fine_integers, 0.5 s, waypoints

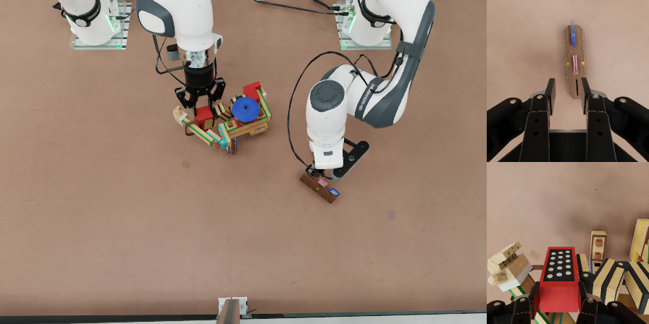R 437 -83 199, 29 -2 -96, -34 93 -13, 45. L 603 275 135, 15 21 -96, 70 -71 -5, 31. Camera 885 16 1050, -32 2 -95, 1 100 2
43730,-8323,19889,-5246,28048,-1120,4475,60254,27526,13514,-27621,-11205,-3392,3054

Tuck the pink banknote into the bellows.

43735,-8319,19872,-5252,28051,-1122,384,61553,28135,11660,-27522,-12053,-3558,3043
